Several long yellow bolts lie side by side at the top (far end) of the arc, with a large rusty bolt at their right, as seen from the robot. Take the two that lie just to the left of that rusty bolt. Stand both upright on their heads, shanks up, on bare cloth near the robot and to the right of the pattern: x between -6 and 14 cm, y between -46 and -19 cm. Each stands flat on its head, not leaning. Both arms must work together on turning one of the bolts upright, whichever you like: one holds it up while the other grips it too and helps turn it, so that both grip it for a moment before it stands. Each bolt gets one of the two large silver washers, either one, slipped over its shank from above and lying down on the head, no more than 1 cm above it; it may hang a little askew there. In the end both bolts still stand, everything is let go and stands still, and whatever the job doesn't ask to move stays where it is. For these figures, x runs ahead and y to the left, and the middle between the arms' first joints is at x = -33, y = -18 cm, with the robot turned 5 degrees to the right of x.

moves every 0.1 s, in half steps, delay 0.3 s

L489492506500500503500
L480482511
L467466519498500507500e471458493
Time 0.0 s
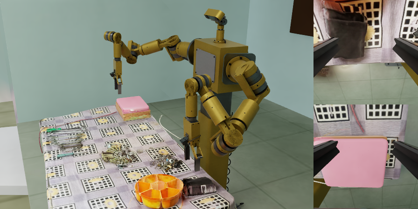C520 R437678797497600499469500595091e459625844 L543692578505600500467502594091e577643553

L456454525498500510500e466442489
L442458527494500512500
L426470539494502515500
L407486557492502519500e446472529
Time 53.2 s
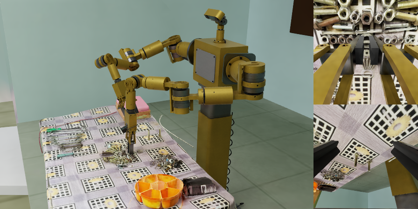C520 R468690719537590477552500586089e464626796 L469712650497600500464500593009e531613622

hold
L501500502500500500530
L503500500500500500530
L500500500500500500520
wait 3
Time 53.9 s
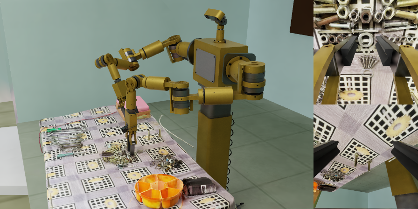C520 R468690719537590477552500586089e464626796 L469712650498600500464500593036e531613622

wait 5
L502504499
L502506499
L500506500
L500506500
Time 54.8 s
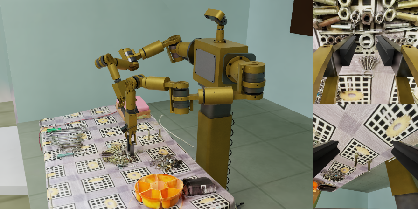C520 R468690719537590477552500586089e464626796 L469712650497600500464500593038e531613622

hold
hold
L500500500500500500461
L500500500500500500461
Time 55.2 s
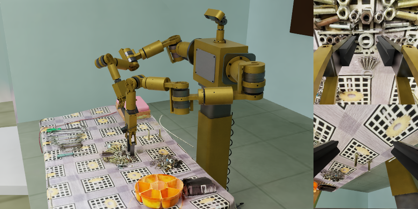C520 R468690719537590477552500586089e464626796 L469712650497600500464499593039e531613622

L500502500500500500473
L500500500500500500476
L500500500500500500476
L500500500500500500476
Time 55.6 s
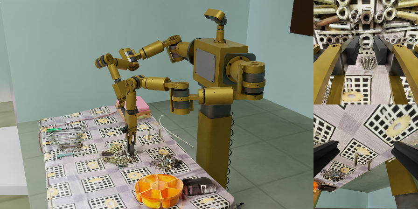C520 R468690719537590477552500586089e464626796 L469712650497600500464499593025e532613622

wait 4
L500490500
L500480500
L504458512500504500490
L509436521500508500490
L520424543501518502490
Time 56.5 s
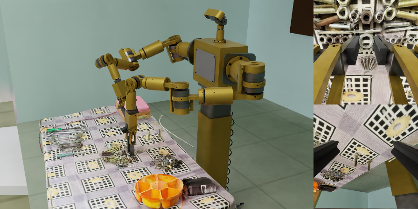C520 R468690719537590477552500586089e464626796 L469712650497600499464500593025e531612622

L529420561501526502490
L542436587501538502490
L551454603501544502490
L559476614500548500490
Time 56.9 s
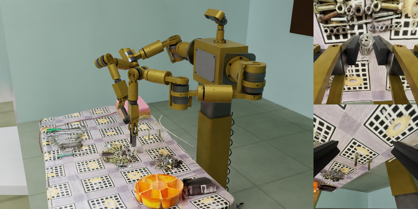C520 R468690719537590477552500586089e464626796 L473700656498600500473500596025e531606621

L559490614498548501490
L553498596500540500490
L543502578500532500490
L529510554500522500490
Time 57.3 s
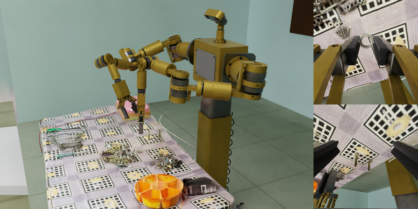C520 R468690719537590477552500586089e464626796 L484692677498600501504500600025e532601627

L519516536500514500490
L511514517500506500490
L504512505
L500506500
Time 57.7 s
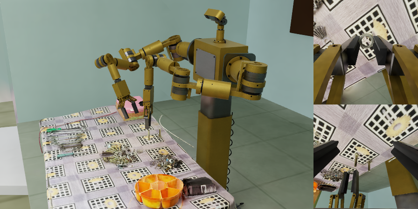C520 R468690719537590477552500586089e464626796 L491692691498600501525499597025e533601636

hold
hold
hold
hold
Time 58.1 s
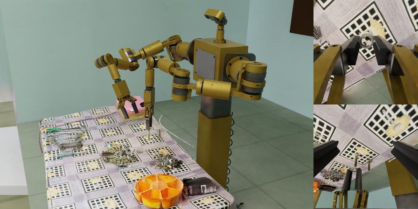C520 R468690719537590477552500586089e464626796 L492694693498600501527499596025e533602637

L500500503
L498504504
L500508503
L500508500
L500506500
hold
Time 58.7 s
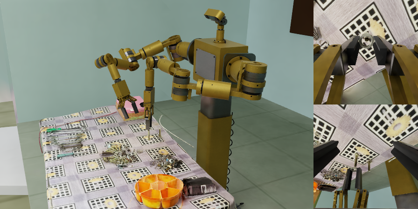C520 R468690719537590477552500586089e464626796 L492695693498600501527499596025e534602638

hold
hold
hold
L500502500
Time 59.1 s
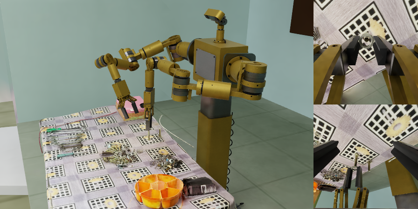C520 R468690719537590477552500586089e464626796 L492696693498600501527499596025e534603638

L500502500
L501508502
L500512500
L502518499
L502524499
L503530500
L503534500
L502536499
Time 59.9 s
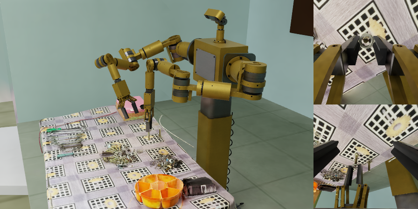C520 R468690719537590477552500586089e464626796 L492699694498600502527499596025e534605638

L502534499e500508497
L503528500e500504497
L499520496
L500516497
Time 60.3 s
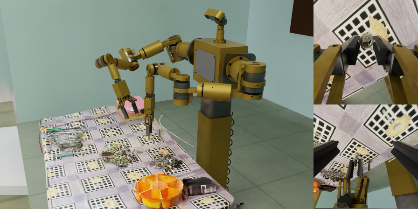C520 R468690719537590477552500586089e464626796 L492705694498600502527499596025e534608638

L500512500
L500506500
hold
hold
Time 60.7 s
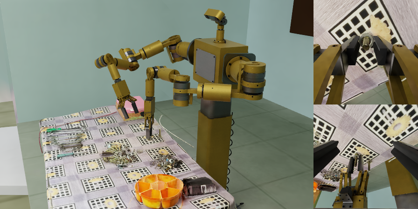C520 R468690719537590477552500586089e464626796 L493709693498600501527499596025e534609638

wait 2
L500504500
L498504501
L501506502
L501504502500500500514
L500502500500500500514
